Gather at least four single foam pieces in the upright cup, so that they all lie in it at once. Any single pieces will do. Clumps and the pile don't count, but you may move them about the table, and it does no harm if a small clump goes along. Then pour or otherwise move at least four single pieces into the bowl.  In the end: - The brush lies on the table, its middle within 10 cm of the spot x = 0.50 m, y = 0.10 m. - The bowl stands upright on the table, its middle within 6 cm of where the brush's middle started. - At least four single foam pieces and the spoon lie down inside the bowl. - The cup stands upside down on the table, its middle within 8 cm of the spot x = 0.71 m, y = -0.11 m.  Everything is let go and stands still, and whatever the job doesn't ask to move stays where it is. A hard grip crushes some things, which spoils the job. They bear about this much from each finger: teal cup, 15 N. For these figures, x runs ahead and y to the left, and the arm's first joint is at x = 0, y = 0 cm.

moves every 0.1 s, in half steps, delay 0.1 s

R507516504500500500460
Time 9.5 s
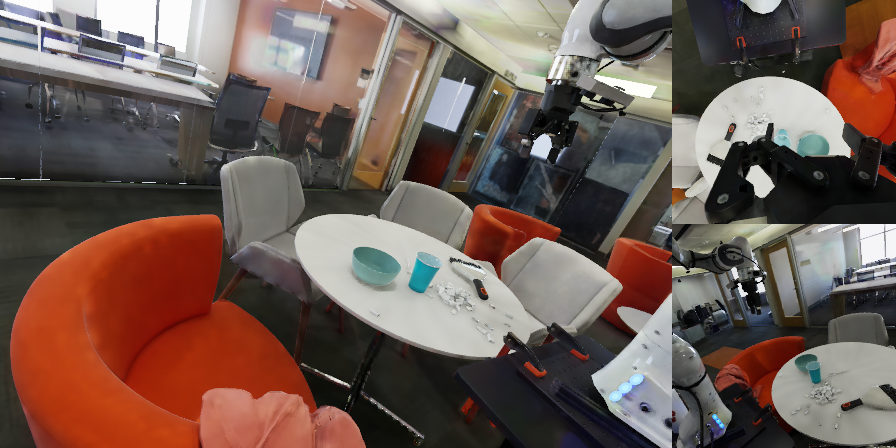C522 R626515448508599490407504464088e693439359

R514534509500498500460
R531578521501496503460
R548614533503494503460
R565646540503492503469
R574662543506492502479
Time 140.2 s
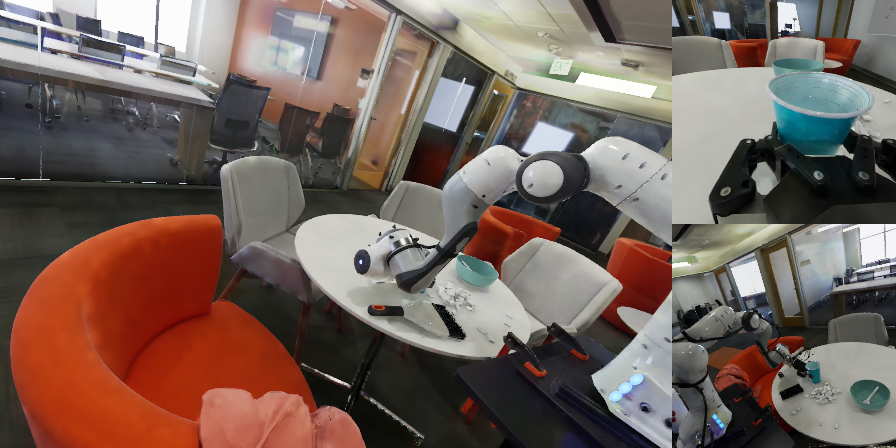C522 R622630510578522559560500420077e623517426

R500498500500500500509
hold
hold
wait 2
R503500499500500500488
R501500498500500500488
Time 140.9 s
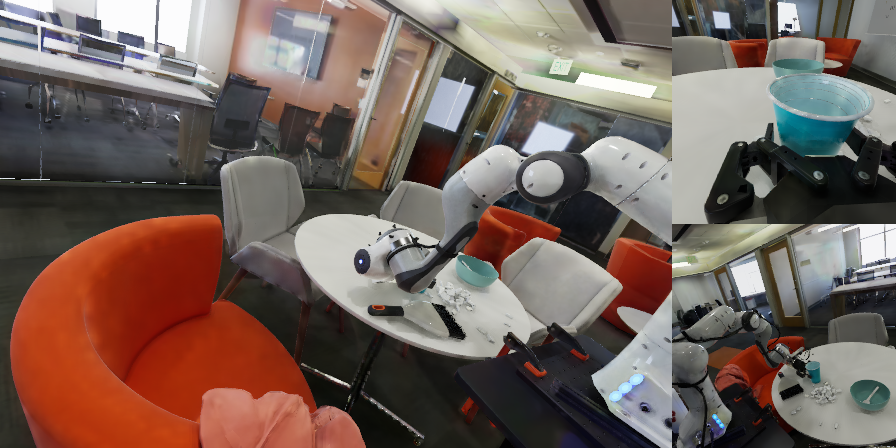C522 R622630510578522559560500420087e623517426

R501500498500500500491
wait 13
R502486501
R502472501
R506438508
R509406518
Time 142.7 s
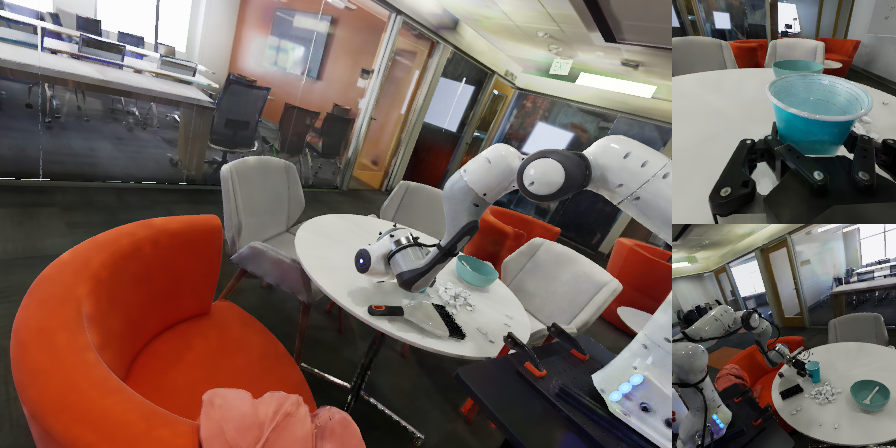C522 R622628510578522559560499420077e623515426

R527400545499496502500
R545404569497492501500
R562438594497488501500
R571470610495486503500
R577494618495486503500
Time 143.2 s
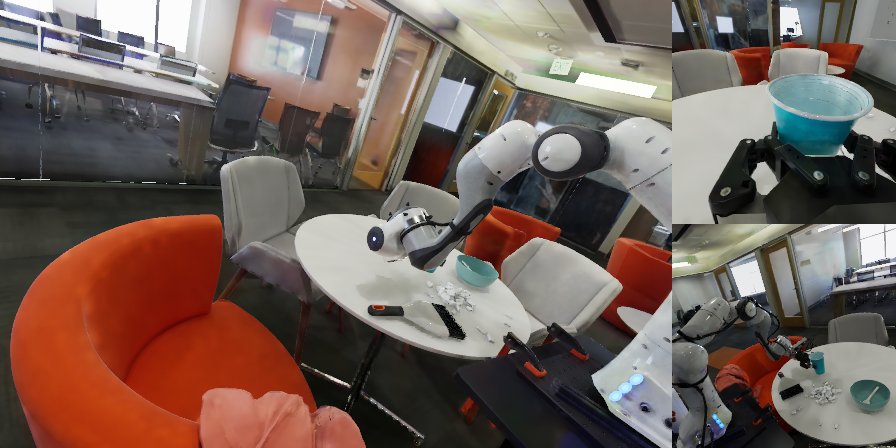C522 R628612520577521560562501421077e626502427

R574506621496484501500
R567508623496484501500
R561510623497484501500
R556510626497484501500
R550510628497484501500
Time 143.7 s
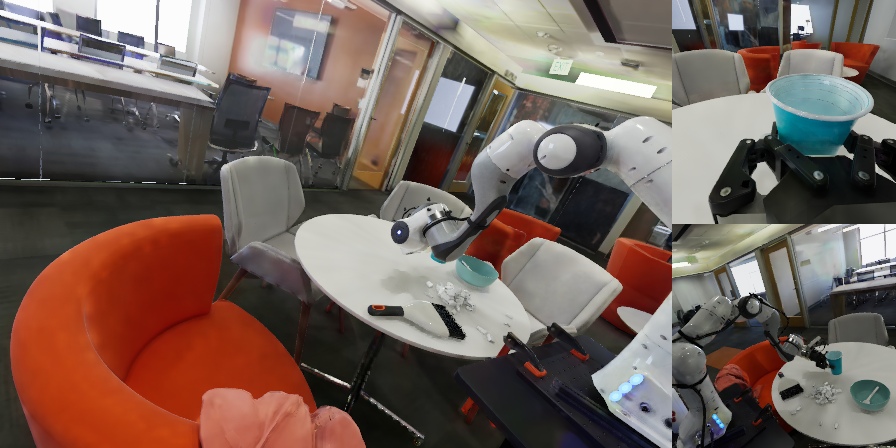C522 R644610541573522565567500425076e634501435

R543514619498484499500
R536520609500486500500
R521524585500488500500
R508524566500490500500
R494524544501490498500
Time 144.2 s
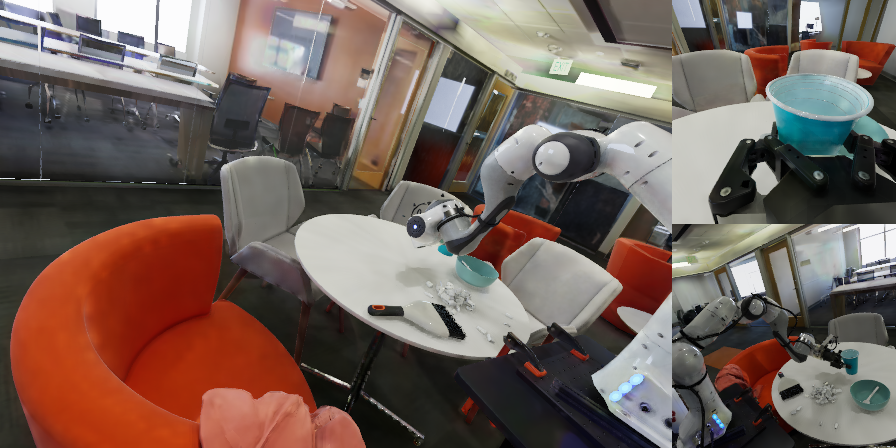C522 R654608557569523568570500429076e640503440

R487522534501492498500
R485520527501492498500
R487520525498492499500
R488518523498494499500
R488518523500494500500
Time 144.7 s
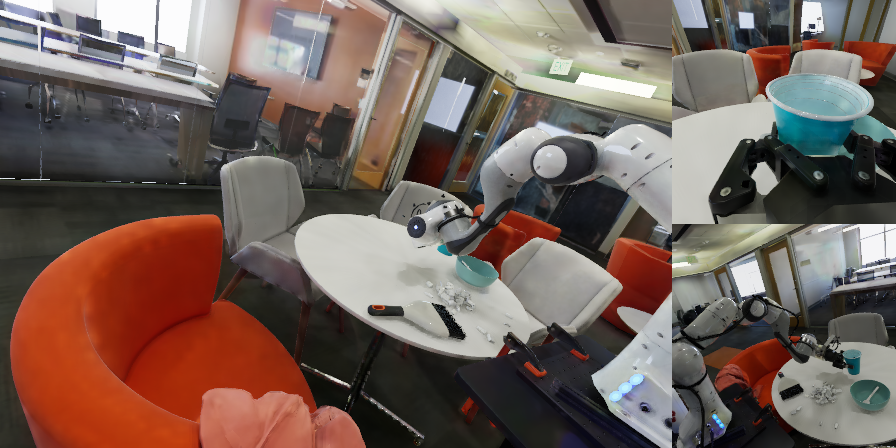C522 R654609559568523569571500430076e641505441

R493516521
R497514516
R499510510
R499504504
hold
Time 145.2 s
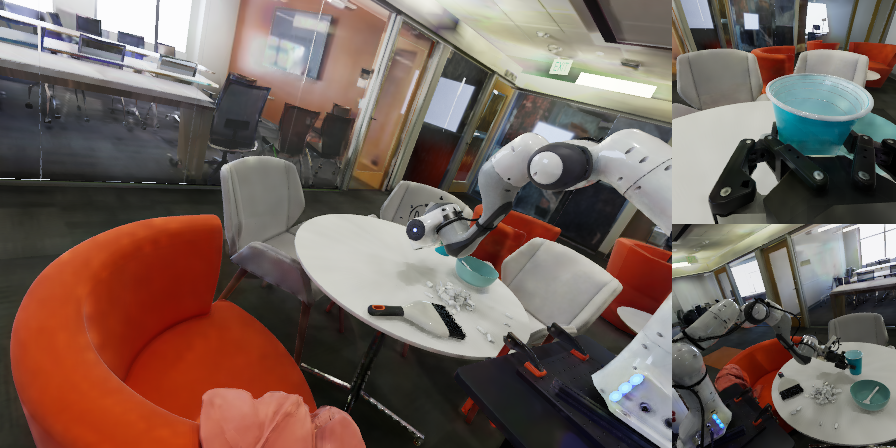C522 R653612562567523571573500432076e641508442

R497498497
R497496495
R499496496
R502496494
R504496495
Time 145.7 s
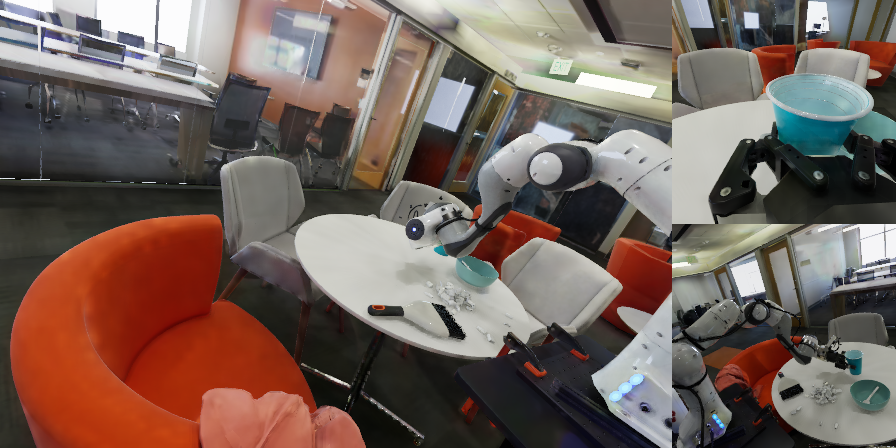C522 R653612563566523571573501432076e642509442

R503496497
R506496502505502504500
R508498507510502509500
R517500520523506526500
R522502535536510539500
R529504547544512550500
R530508556551512557500
R531514561555512558500
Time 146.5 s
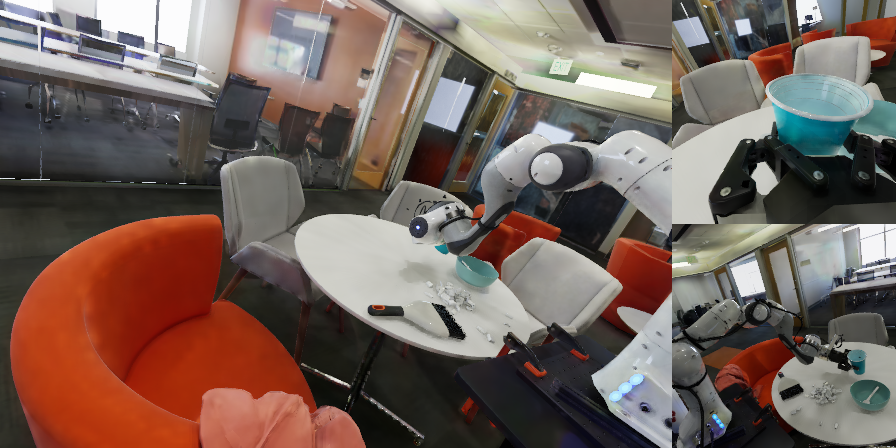C522 R657611567566524571567524429076e644509444

R528518562557510559500
R526520561557510559500
R525520559557510559500
R525514546557512559500
R524508535557512559500
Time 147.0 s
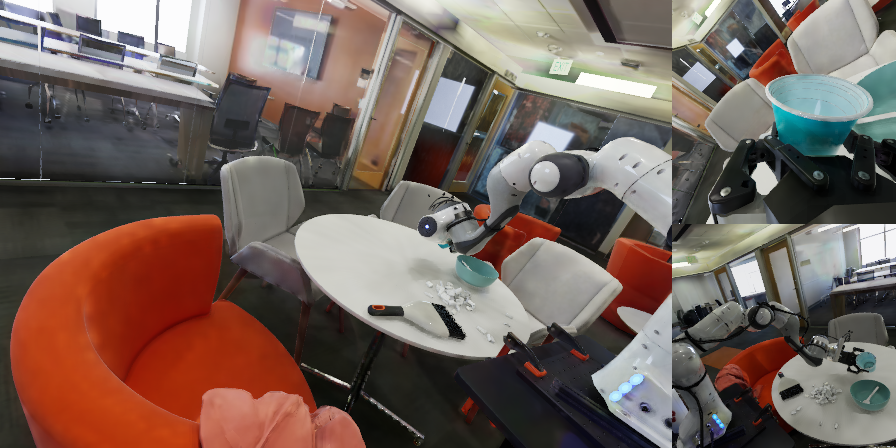C522 R664612576564525572543566439076e650513447

R526502517557512559500
R527496501555514558500
R532494485554514560500
R537490472552514559500
R542484461551516561500
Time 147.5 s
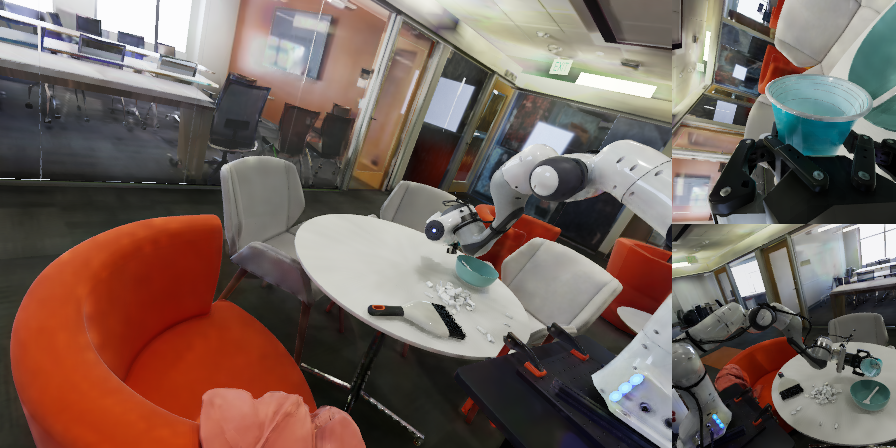C522 R670612578563523574508593464076e652513449

R544478456550516561500
R544478449550516561500
R545480445550516561500
R544486443550516561500
R545492441550516561500
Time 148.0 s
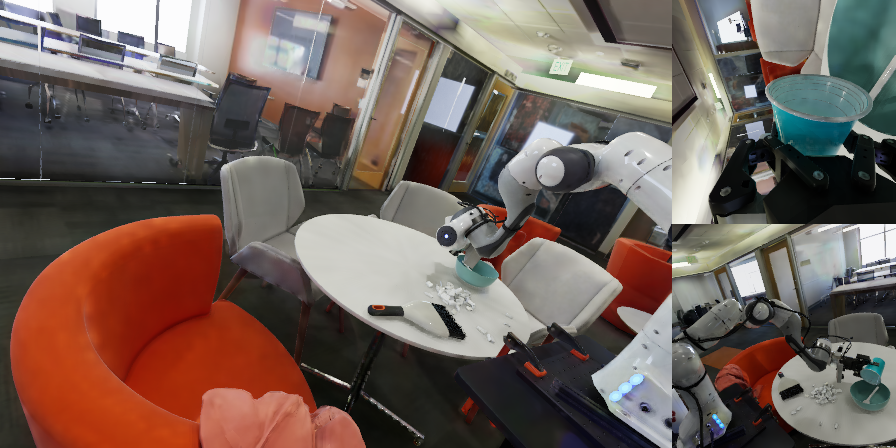C522 R679612573563523574470595496076e653507448

R539494445550516561500
R533492452550516559500
R528490459550516559500
R526486464551518557500
R528484471553518557500
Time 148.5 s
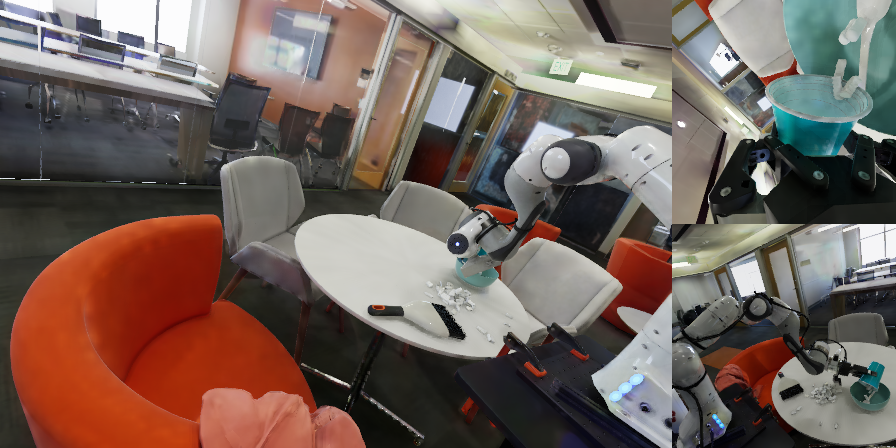C522 R685614566562524575438573528076e653503448

R530484474553518557500
R521474475549518556500
R514464477548518554500
R469432473537512542500
R428406470527508532500
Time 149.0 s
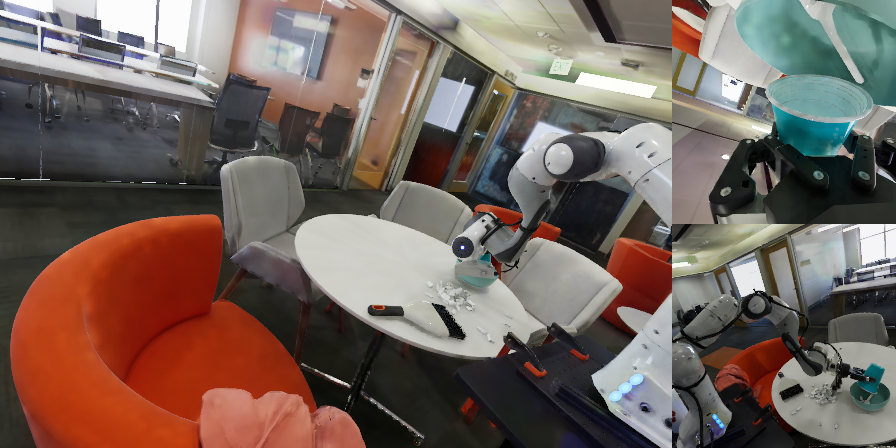C522 R688612563562523575423536552076e653499447

R382422461521500526500
R356444453518496523500
R344474442517496520500
R347496439517496520500
R350506442515496520500
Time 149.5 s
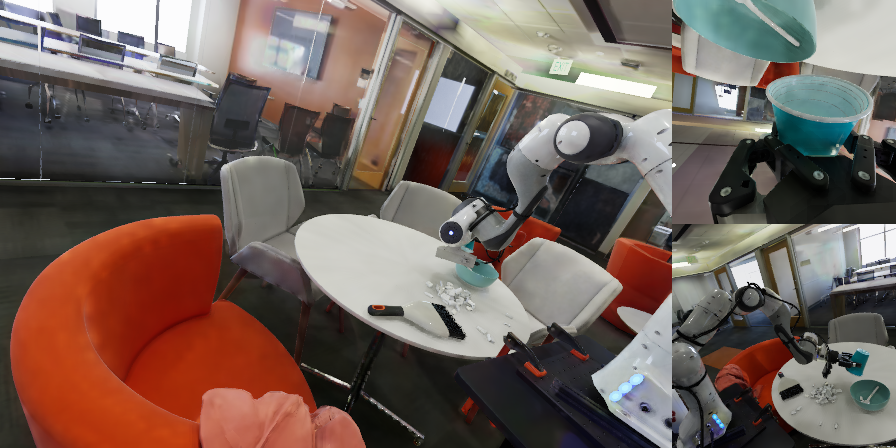C522 R662602560555524580416516552076e649491442

R355508448515496520500
R369532457513498517500
R377556464514500515500
R411592475512504508500e460598506
R440622484509506503500e468628515
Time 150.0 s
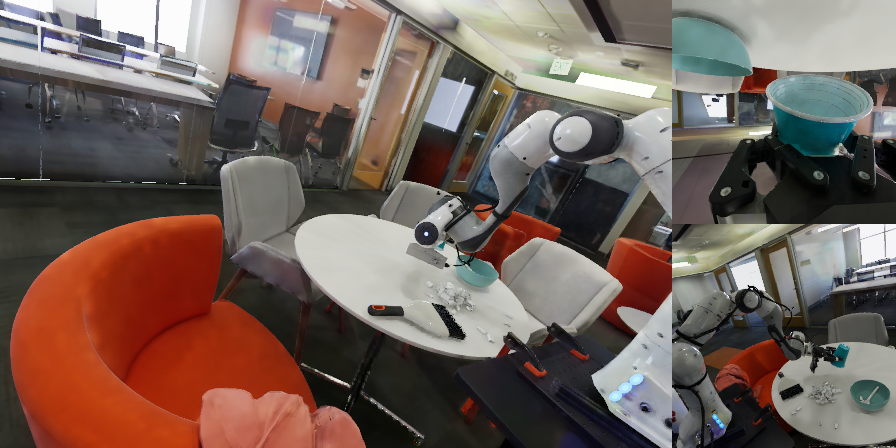C522 R632606552546525585412503547076e641493437

R472616495506508502500
R497596503504508501500
R508566509504508501500
R512544508504508501500
R509530505504508501500
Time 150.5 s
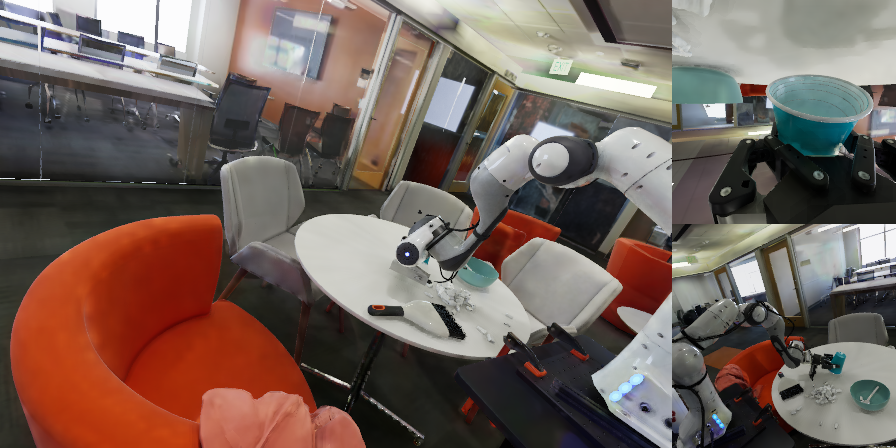C522 R626622550546524586412502547076e637508439

R508524501504506501500
R507518498504506501500
R508516496502506501500
R510514495502506501500
R510512495502506501500
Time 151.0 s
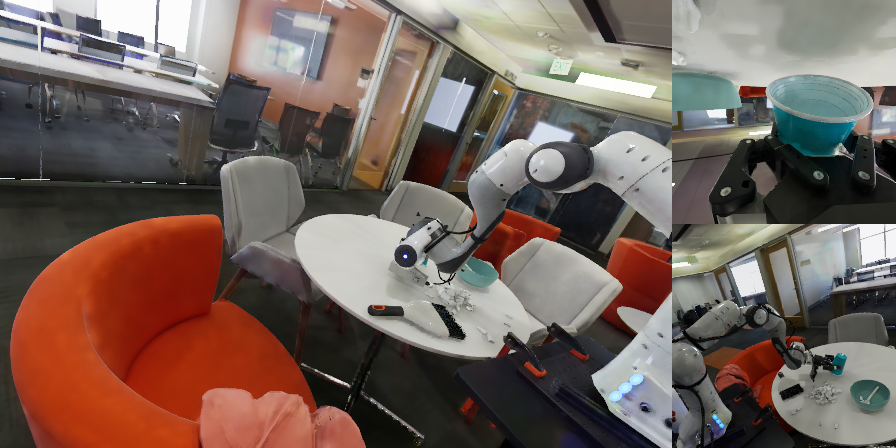C522 R625624551546524586412501547076e637511440

R510512495502506501500
R508512494502506501500
R505508497
R501504498
hold
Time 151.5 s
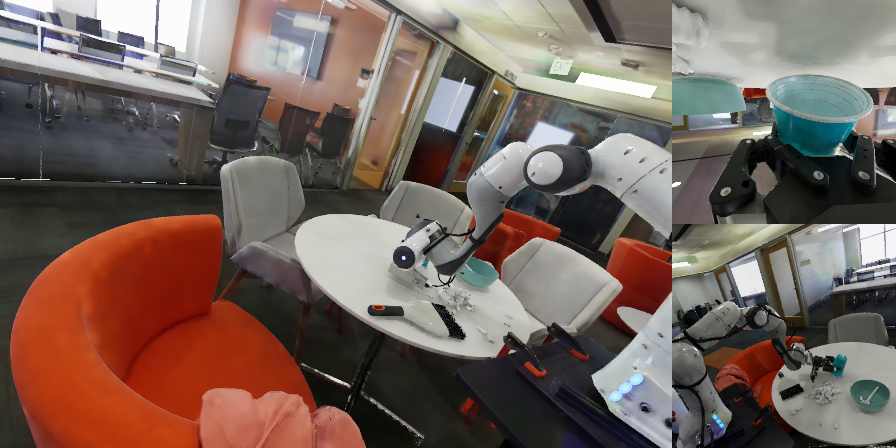C522 R627625550548524584413500550076e637512440

R496496499
R496496499
R496496499
hold
hold
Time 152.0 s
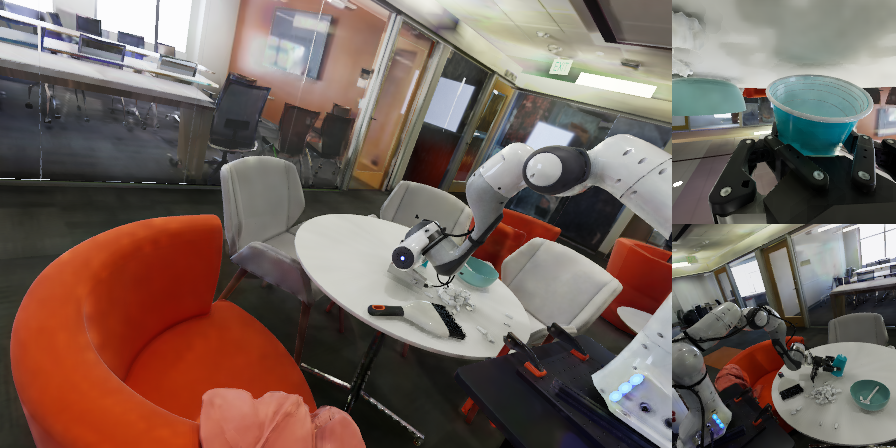C522 R627625550549523584413500550076e637513440

hold
hold
hold
R504498499500500500512
R504498499500500500512
R503498499500500500509
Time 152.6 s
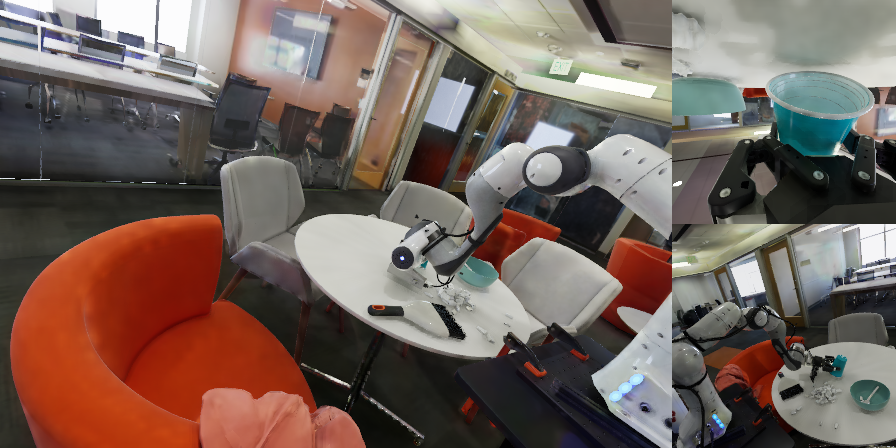C522 R626625550549523584413500550083e637513439

hold
hold
hold
hold
hold
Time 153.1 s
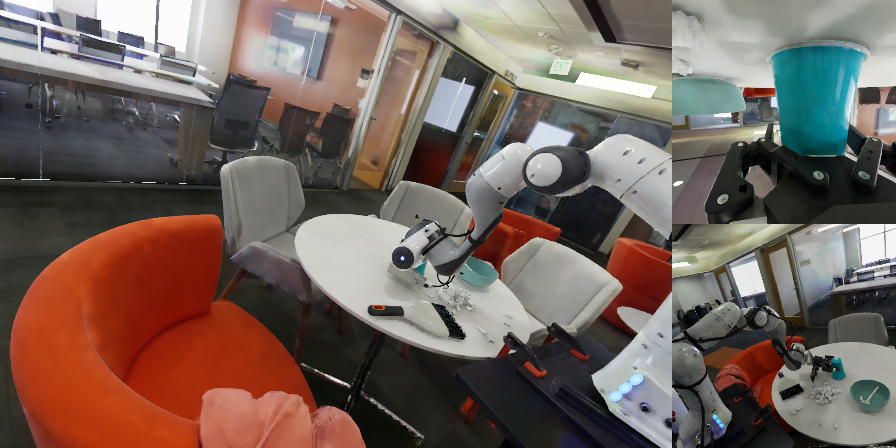C522 R627625550549523584413500550088e637512439

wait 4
R495488490
R489476482
R477442461
R468410443497500501500
R469382441477500513500
R476366444454500525500
R490356459436498534500
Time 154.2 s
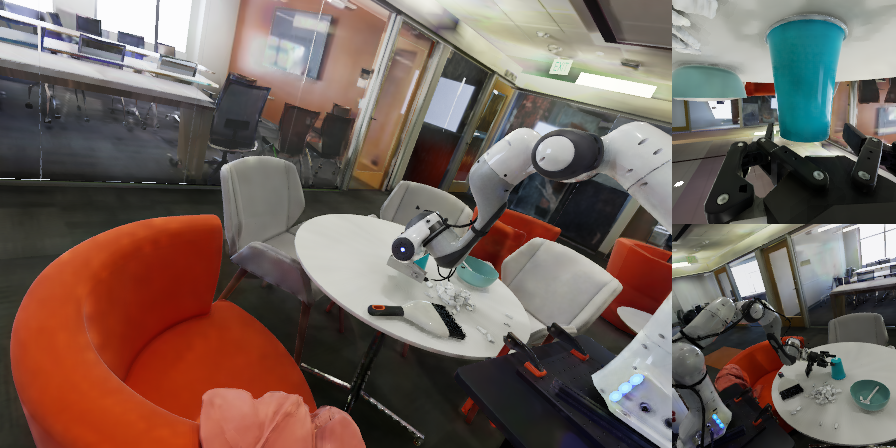C522 R621615544548527583414499550088e637501436

R504346474427496537500
R516352489426496539500
R520364496426494539500
R518382502428492540500
R512394508432490539500
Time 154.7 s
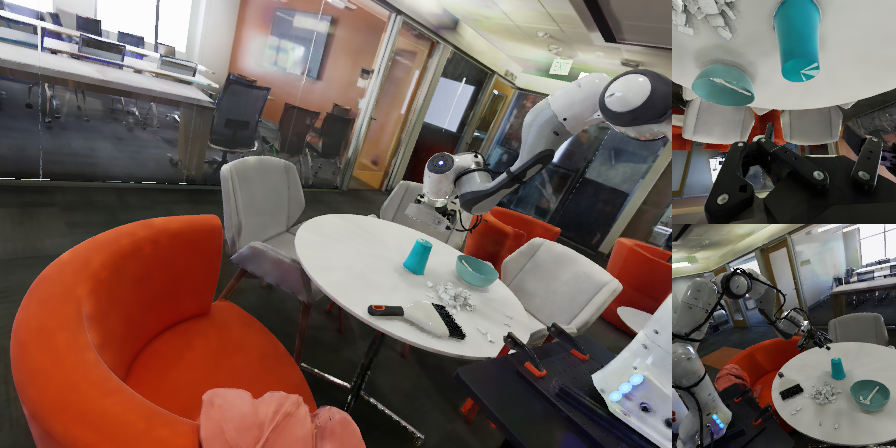C522 R622589542538570561416500554088e655471433

R504410512443488534500
R501422517450488530500
R494446519465488522500
R494462517474490515500
R495480515485492508500
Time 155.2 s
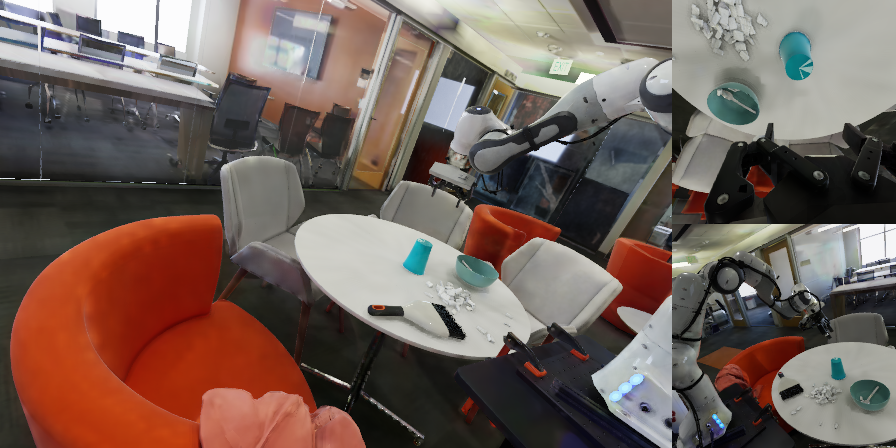C522 R624574543520592534415499552088e671463431

R494490513491494503500
R496494513496496501500
R498496514496496501500
R499496516
R501496517
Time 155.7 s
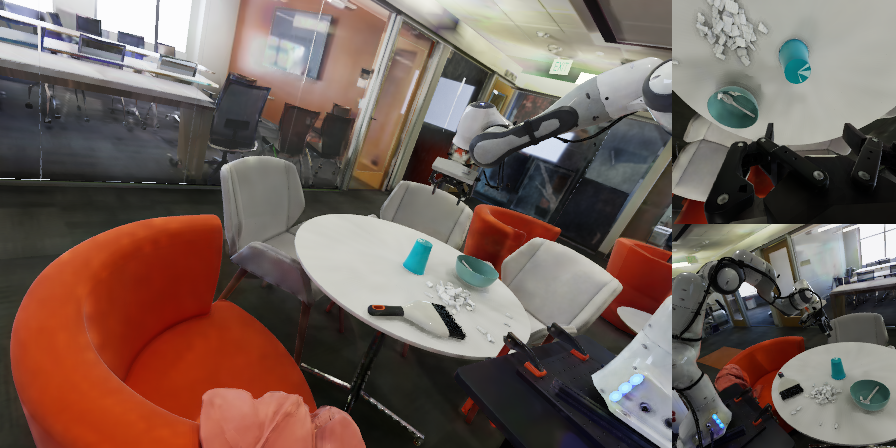C522 R623572542518594530414500551088e672463432

R501496517
R499500515
R498502508
R497504503
hold
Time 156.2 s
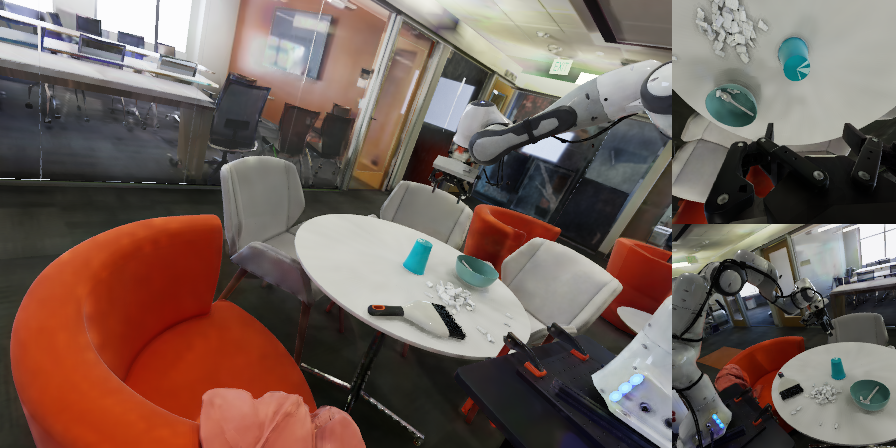C522 R624572545517594529413500550088e673464433

hold
hold
R501496498
R503496499
R503496499
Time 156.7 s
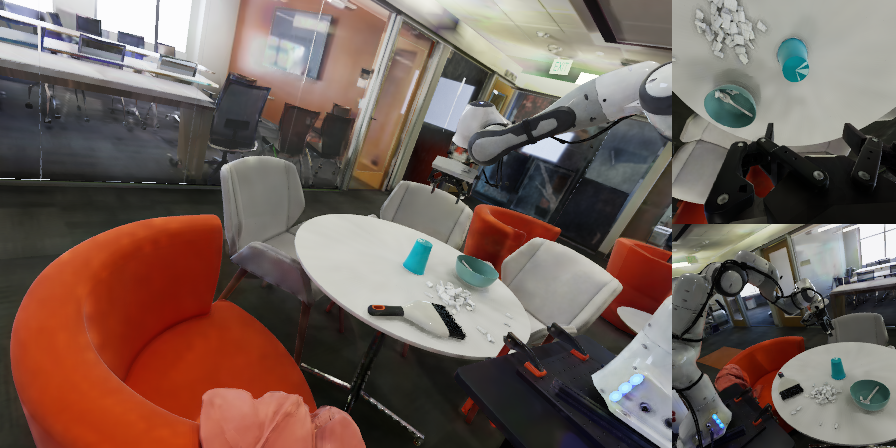C522 R623572545517594529413500550088e673464434

R503496499
R501498498
R501498498
hold
hold
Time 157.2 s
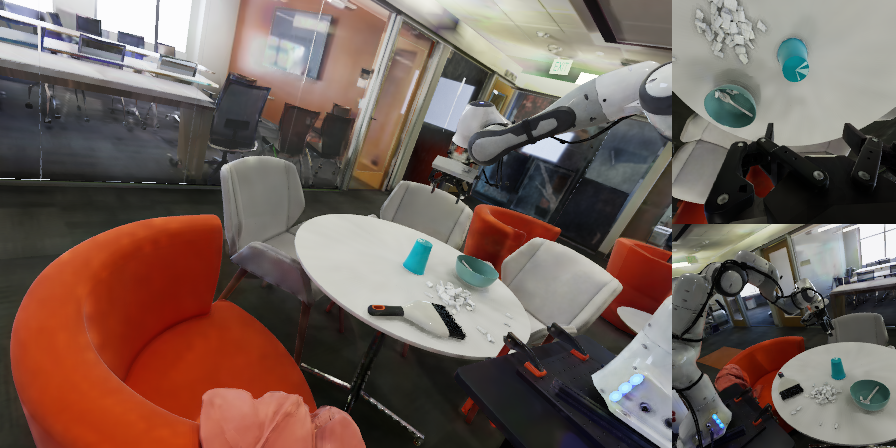C522 R623572545517594529413500550088e673464434

hold
hold
hold
hold
hold
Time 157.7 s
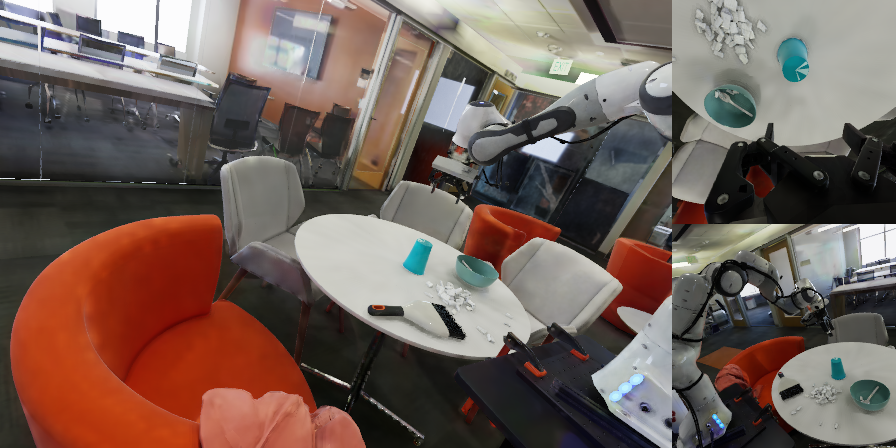C522 R623572545517594529413500550088e673464434

done
